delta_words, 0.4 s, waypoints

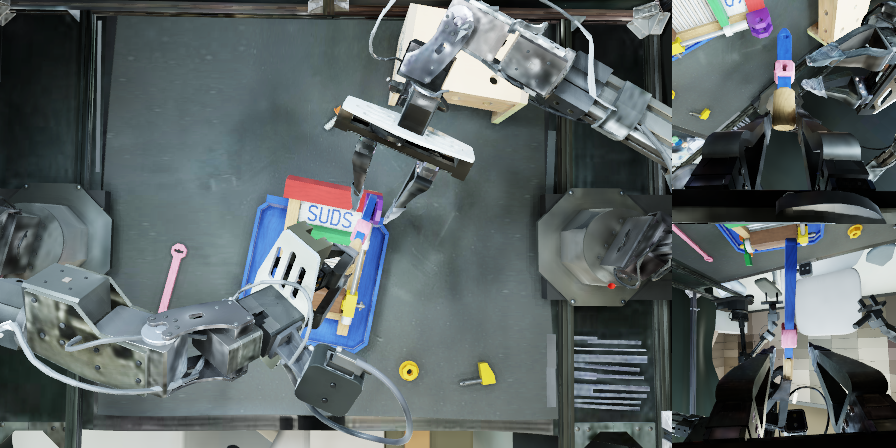R 55 555 44, -33 57 -75, 92 1 -39, 33. L 22 515 -19, 66 70 26, 31 -57 76, 22. Camera 859, 2 100 5, 100 -2 0

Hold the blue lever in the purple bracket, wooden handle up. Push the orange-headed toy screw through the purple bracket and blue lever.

R left 7 down 1 away 32 tipaway 11 ccw 8 tipleft 9 open 8 L right 0 close 22
